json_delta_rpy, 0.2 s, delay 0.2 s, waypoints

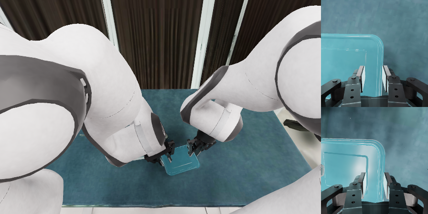R 342 -156 77, -5 30 -95, 27 -91 -30, 26. L 310 -32 69, -7 -33 -94, -31 91 -29, 26. Camera -81 -11 752, 72 0 -69, -1 -100 -1

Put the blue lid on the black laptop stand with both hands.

{"right": {"position": {"x": 19.5, "y": 44.8, "z": 39.6}, "rotation": {"roll": 0.6, "pitch": 2.0, "yaw": 6.1}}, "left": {"position": {"x": 15.3, "y": 20.9, "z": 54.9}, "rotation": {"roll": -1.8, "pitch": -1.0, "yaw": 6.7}, "grip": 0.30}}
